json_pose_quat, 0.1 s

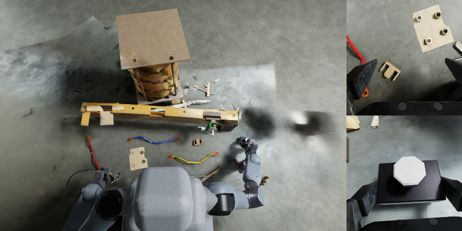R 400 -660 32, 65 -18 -74, -27 -96 0, 88. L 154 378 234, 43 -6 -90, -15 -99 0, 101. Camera 57 -22 1546, 36 -2 -93, -2 -100 1
{"right": {"position": [0.400, -0.660, 0.032], "rotation": [0.050, 0.924, -0.128, 0.356], "gripper": 0.088}, "left": {"position": [0.154, 0.378, 0.234], "rotation": [0.016, 0.972, -0.074, 0.223], "gripper": 0.101}}

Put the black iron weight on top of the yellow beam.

{"right": {"position": [0.413, -0.666, 0.046], "rotation": [0.052, 0.917, -0.127, 0.373], "gripper": 0.074}}
